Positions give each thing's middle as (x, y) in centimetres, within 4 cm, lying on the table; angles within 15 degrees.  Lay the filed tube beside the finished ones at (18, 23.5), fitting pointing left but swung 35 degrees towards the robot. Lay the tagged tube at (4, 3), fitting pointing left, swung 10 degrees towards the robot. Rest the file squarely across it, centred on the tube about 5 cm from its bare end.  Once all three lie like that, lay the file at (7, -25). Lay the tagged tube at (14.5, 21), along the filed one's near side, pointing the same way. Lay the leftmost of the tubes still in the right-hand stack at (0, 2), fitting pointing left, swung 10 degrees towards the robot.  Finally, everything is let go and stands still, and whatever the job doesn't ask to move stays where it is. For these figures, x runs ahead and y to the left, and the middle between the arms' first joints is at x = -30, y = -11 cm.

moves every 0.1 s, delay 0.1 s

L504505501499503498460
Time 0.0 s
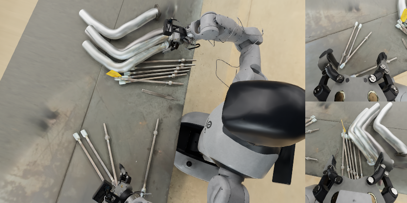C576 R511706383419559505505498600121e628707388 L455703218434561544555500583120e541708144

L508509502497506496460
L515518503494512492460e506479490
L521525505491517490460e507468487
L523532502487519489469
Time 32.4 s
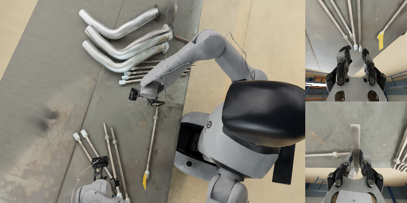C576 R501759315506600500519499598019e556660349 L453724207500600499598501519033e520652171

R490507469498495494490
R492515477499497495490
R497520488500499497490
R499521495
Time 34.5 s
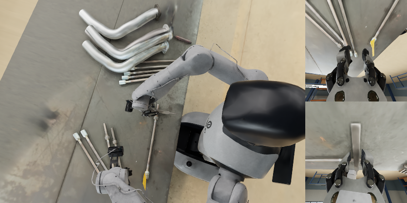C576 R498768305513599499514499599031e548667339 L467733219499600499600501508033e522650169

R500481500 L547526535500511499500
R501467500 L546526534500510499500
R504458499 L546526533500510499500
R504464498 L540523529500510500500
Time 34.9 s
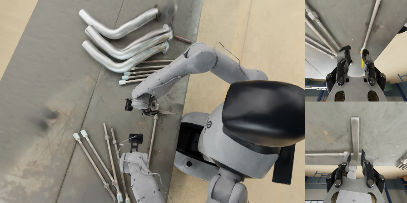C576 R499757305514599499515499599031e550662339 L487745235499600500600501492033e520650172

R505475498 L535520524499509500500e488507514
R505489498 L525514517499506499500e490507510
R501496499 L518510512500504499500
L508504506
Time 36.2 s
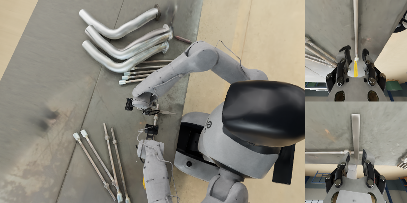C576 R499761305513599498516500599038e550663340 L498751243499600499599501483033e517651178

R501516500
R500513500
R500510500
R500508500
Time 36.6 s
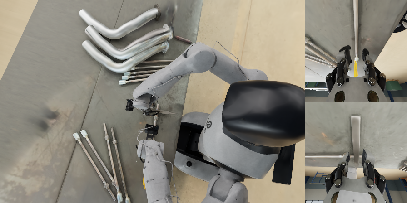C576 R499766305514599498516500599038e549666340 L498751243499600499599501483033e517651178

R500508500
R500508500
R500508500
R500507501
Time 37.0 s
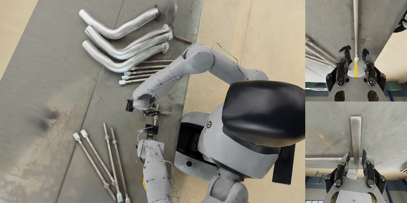C576 R499769304514599498516500599038e548667340 L498751243499600499599501483033e517651178

R500504501
R500502500
hold
hold
R500501500501500500463
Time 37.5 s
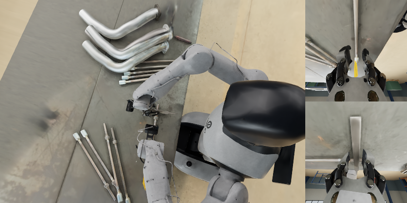C576 R499769305514599498516500599038e548668340 L498751243499600499599501483033e517651178

R500501500501500500463
R500501501500500500477
R500501501500500500482
R500501501500500500482
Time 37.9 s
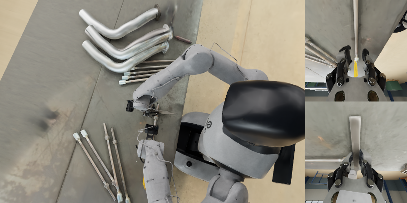C576 R499769304514599498516500599019e549667340 L498751243499600499599501483033e517651178

R500501500500500500482
R500491500501500503490
R500481501501500506490
R499468500501500509490
R498461500502500511490
R500474498501499507490
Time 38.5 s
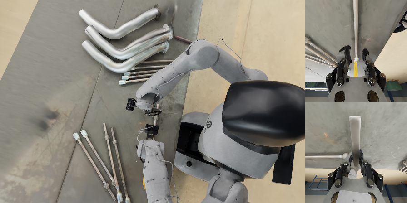C576 R499761305504600500516499599019e552662343 L498751243499600499599501483033e517651178

R501490498
hold
hold
hold
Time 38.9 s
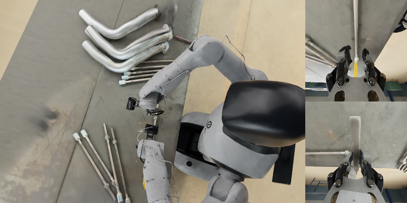C576 R499757305500600501515499599019e555658345 L498751243499600499599501483033e517651178

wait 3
R503500507
R506500514500498500490
R511500530500496500490
R516500541500495499490
R517505544501496499490
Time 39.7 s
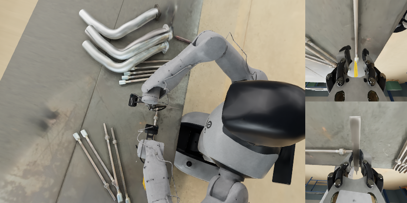C576 R502757313500600500511500599019e558656350 L498751243499600499599501483033e517651178

R516509540501496500490
R513519529
R509527520500499500490
R507528510e497519512
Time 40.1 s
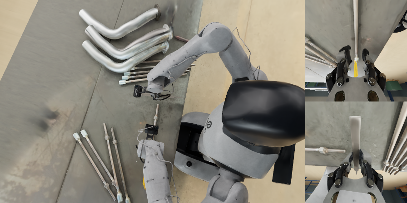C576 R507762327499600501506499600019e563656358 L498751243499600499599501483033e517651178

R504525504e495519509
R502518499
R501512500
R499506501
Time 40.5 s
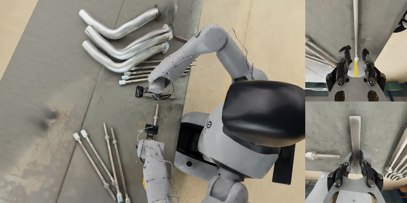C576 R508771328500600500505500600019e562662361 L498751243499600499599501483033e517651178

R499503501
hold
hold
hold
R500501501500499500514 L499512500500500500505
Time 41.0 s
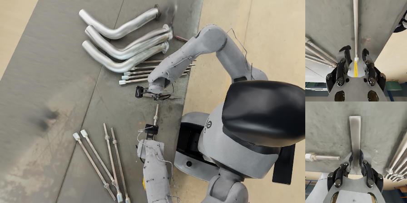C576 R508771328500600501506499600019e562663361 L498751243499600499599501483033e516652178

R500501501500499500509 L499524500500500500505
R501500500500500500506 L501528498
L501526498
R500485501 L500519498
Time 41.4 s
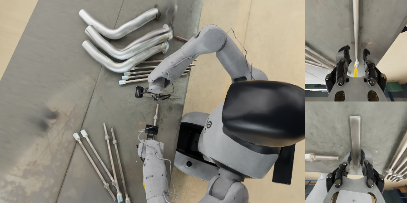C576 R508771329500600501505499600028e562661361 L498761244499600500598501483037e514655180

R498470503 L499514498e494511500
R496466504500499501500 L498511499e495510499
R491471512500497501500 L499509500
R487475521500495500500 L499507500
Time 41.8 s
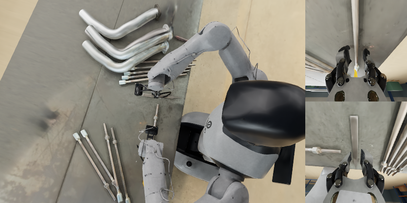C576 R507760331501600500502500600028e565658361 L498766243499600499598501483037e511658181

R486480525500496501500e506499505 L499507500
R484487527500495501500e503504507 L499506499
R483492528500494500500 L499506498
R484495527500495500500 L498505499
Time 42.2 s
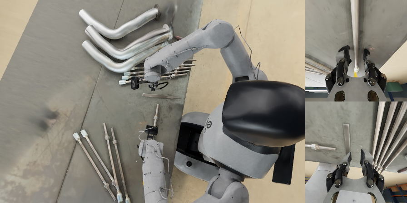C576 R501754342500600500493500600028e567657363 L498768244499600499598501483037e511659182

R491497517 L499503499
R493498514500498500500 L498503499
R493498515500496500500 L499503499
R493498515 L499503499
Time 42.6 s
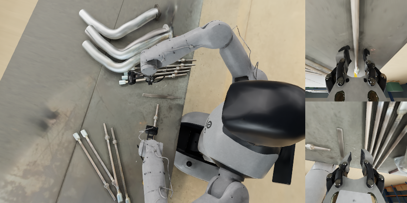C576 R497753348500600500489500599028e566658363 L498769244499600499598501483037e510660182

R494499511500498500500 L499502499
R495499509 L498502499
R496500508501499500500 L498501499
R497500507501498500500 L498501499
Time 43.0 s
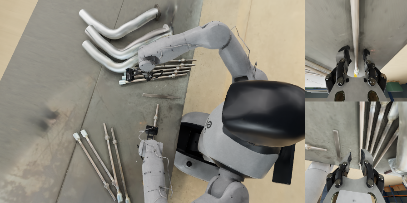C576 R494752353500600501486499599028e565660363 L498770244499600499598501483037e510660182

R498500506 L499501499
R497499506 L499501499
R497499505500499500500 L499501499
R498500504
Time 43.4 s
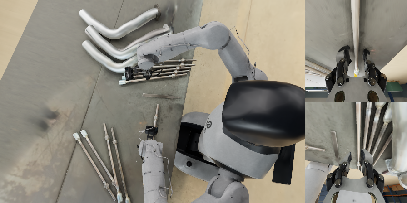C576 R493751355500600501484499599028e565660363 L498770244499600499599501483037e510660182

R500501502
hold
hold
hold
L500501500500500500463
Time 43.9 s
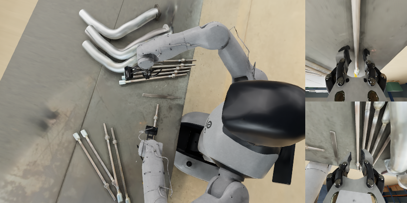C576 R493751355500600501484499599028e564660363 L498770243499600499599501483037e510660182

L500501500500500500463
L500500500500500500477
L500500500500500500488
L500500500500500500488
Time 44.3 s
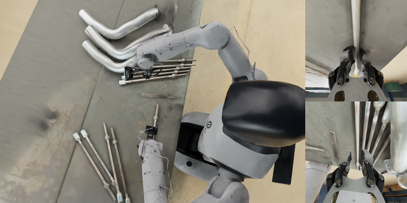C576 R493752355500600501484499599028e564660363 L498770243499600499599501483012e511660182

L500500500500500500488
L500489500
L500479500
L499468502
L499462502
L498475503
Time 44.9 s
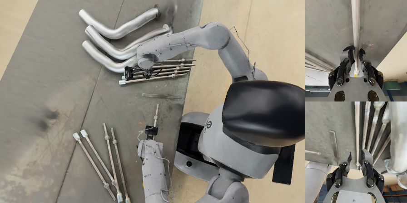C576 R493752355500600501484499599028e564660363 L498762243500600498599500483012e512657180

L498491503e501502494
Le499505496
L501499501
hold
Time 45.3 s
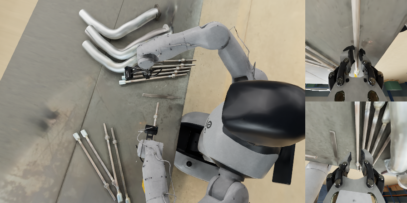C576 R493752355500600501484499599028e564660363 L498758243499600499599501483012e514656177

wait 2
L494499495500498500490
L488500488500495500490
L475500474500490500490
L467500464500487500490
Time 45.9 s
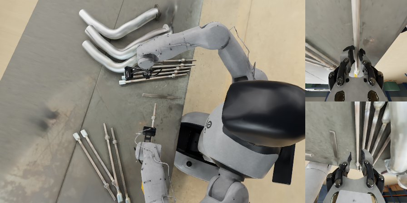C576 R493752355500600501484499599028e564660363 L494757238500600499599500489012e515658173

L459500457500483500490
L456500454500482500490e509519473
L457502455500483500490e507519477
L461504460501484500490
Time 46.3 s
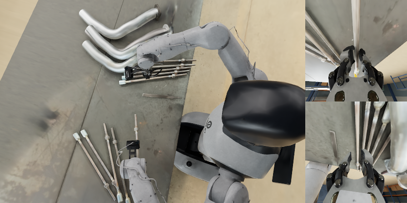C576 R493752355500600501484499599028e564660363 L477757220500600499599500513012e519663164

L470512469500487500490
L478521475499490500490
L490526485499495499490
L496526492
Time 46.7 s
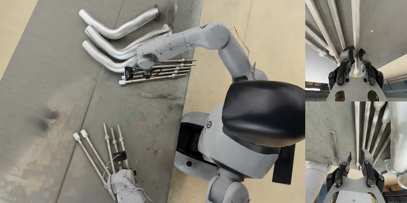C576 R493752355500600501484499599028e564660363 L468763211499600499597501526012e519667162

L499520497
L500513498e498509499
L500506499e499507498
L500503500
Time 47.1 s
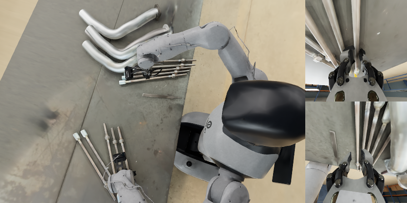C576 R493752355500600501484499599028e564660363 L468770210500600499596500526012e517670163

hold
hold
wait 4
R500511500 L500500500500500501520
R501523500 L500500500500500501520
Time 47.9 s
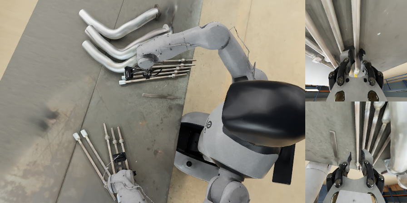C576 R493753355499600501484499599028e564661363 L467770210499600498596501527016e517670163

R503528500 L501500501500500500516
R503526499 L501500500
R502521499
R501518499
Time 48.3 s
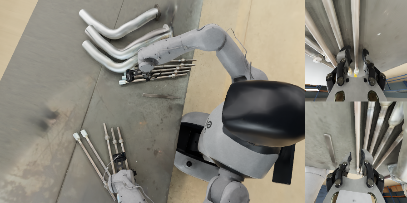C576 R494763355500600501484499599028e562665363 L468770210500600499596501527032e518670162

R500512500 L500485499
R500508500 L500470498
R499506500 L498462501
R499504500 L498475501
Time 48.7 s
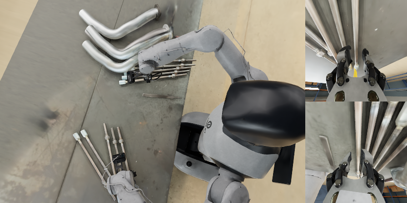C576 R494767355500600500484500599028e561667364 L468760209500600498596500527032e519668161

R499503501e500505503 L498476499
R499504501e500506503 L499470496
R500504499 L496465497
R499502499 L496475498
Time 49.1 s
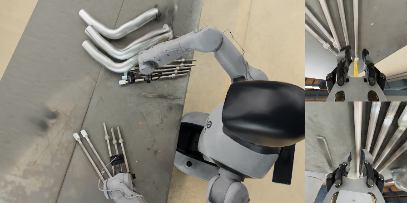C576 R494769355500600501484499599028e561669364 L468751208500600498596500527032e522665159

R499502499 L497480497
R499502500 L498481495
L497482496
R499501500 L497485497e504486503
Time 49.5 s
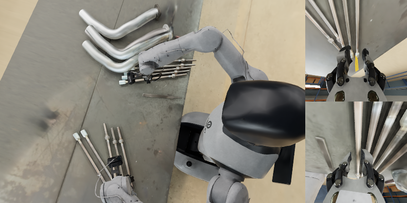C576 R494770355500600501484499599028e561669364 L467742206500600498596501527032e524662158

L498488498e504484505
L498490496
R499500500 L498492497
L499494498
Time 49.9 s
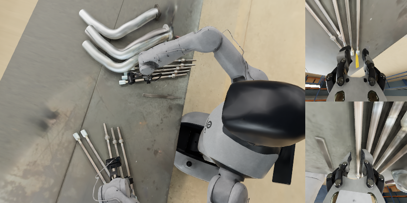C576 R494770355500600501484499599028e561669364 L466737206499600499596501527032e525658159

R499501500 L499494498e503486505
L499494498e504483507
L498493496
L499496498
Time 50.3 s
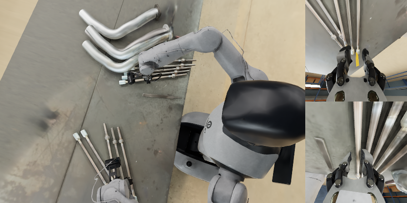C576 R494770355500600501484499599028e561670364 L466735205499600499596501527032e526655160

hold
hold
hold
R500500500500499500473
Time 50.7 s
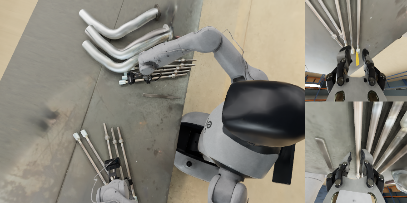C576 R494770355500600501484499599028e561670364 L466735205499600499596501527032e526654160

R500500500500499500473
R500500499500500500486
R500500500500500500489
R500500500499500500489
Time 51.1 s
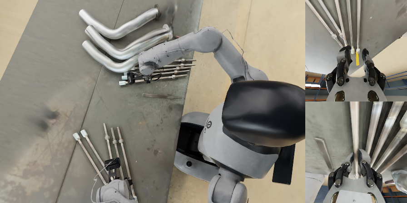C576 R494770355500600501484499599012e561670364 L466735205499600499596501527032e526654160

R500500500499500500489
R500490500
R500480500
R499467500
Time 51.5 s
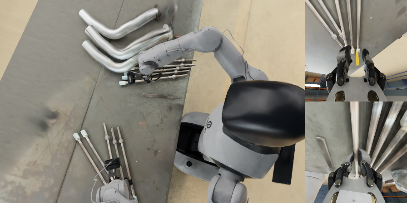C576 R494767355500600500484500599012e562668364 L466735205499600499596501527032e526654160

R499461500
R498475500
R498491500
R500499500
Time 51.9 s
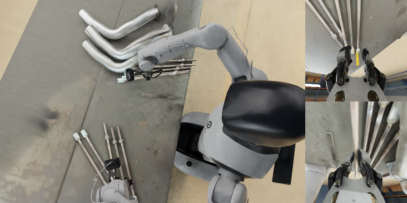C576 R494758355500600500484500599012e564663364 L466735205499600499596501527032e526654160

hold
R501499491500497500490
R503499482500493500490
R505499462500486500490
R507499448501482500490
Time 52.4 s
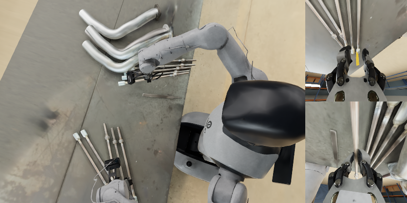C576 R495758348500600500474500597012e563662363 L466735205499600499596501527032e526654160

R509499437500479500490
R509499434500477500490e489499485
R510499433500477500490e487502483
R511500430499477500490
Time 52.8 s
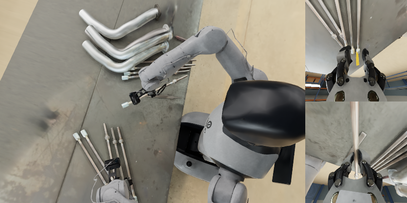C576 R499757322500600500446500584013e559660355 L466735205499600499596501527032e526654160

R511500431500477500490
R511500432500477500490
R511501432500477500490e482508469
R511501433500477500490e482511467
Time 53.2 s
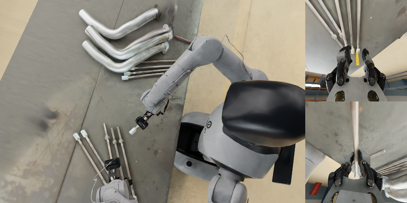C576 R502757298500600501424499565013e553660345 L466735205499600499596501527032e526654160

R511501431499477500490
R510500432500477500490
R510501434500478500490
R509501436500479501490
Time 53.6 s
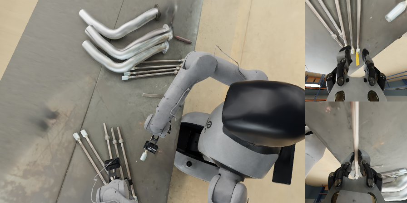C576 R507757267500600500406500533013e547665327 L466735205499600499596501527032e526654160

R508510450500484501490
R506518461499488500490e492525473
R503525479500493500490e492528486
R504528487499497499490
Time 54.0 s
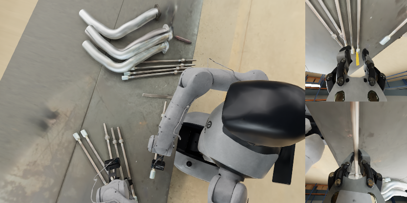C576 R508763251499600500401499515013e544671315 L466735205499600499596501527032e526654160

R502522495
R501514499
R500506500
R500503499e498507501
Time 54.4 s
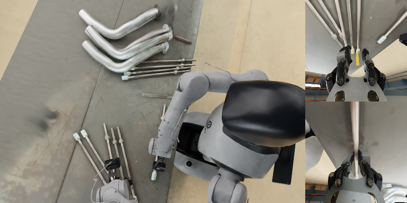C576 R509770250500600500401500514013e543676313 L466735205499600499596501527032e526654160

Re499506501
hold
hold
hold
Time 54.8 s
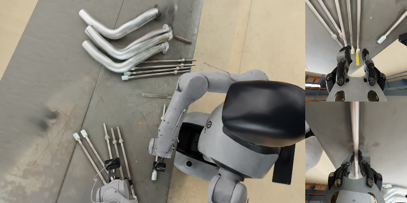C576 R509770250499600500401499514013e543677314 L466735205499600499596501527032e526654160

R499500500500500500539
R499500500500500500539
R500500500500500500530
R501500500500500500510
hold
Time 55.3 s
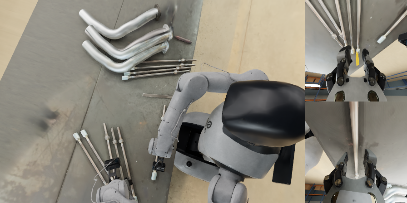C576 R509770250499600500401499514050e543677314 L466735205499600499596501527032e526654160

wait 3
R500493500
R500485500
R500469501
R500458503
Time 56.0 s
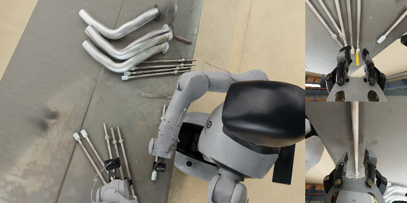C576 R509766250500600500401500514050e543675315 L466735205499600499596501527032e526654160

R501448507
R503445510
R503451511
R503460511
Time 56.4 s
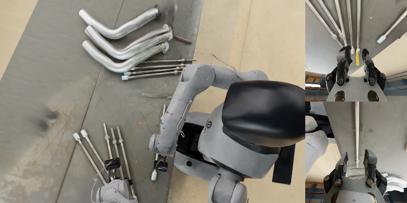C576 R511743254500600500401500514050e546664320 L466735205499600499596501527032e526654160

R502472509
R501481506e511477500
R502491503e509481496
R498496504
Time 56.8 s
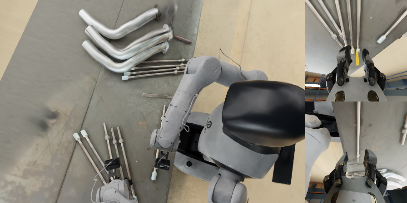C576 R511735257499600499401499514050e549658323 L466735205499600499596501527032e526654160

hold
hold
hold
hold
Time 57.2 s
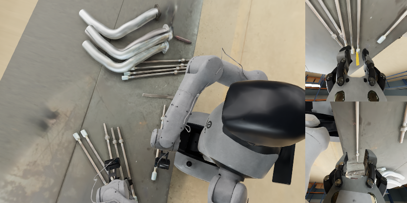C576 R511735257499600500401499514050e550656323 L466735205499600499596501527032e526654160

hold
hold
hold
hold
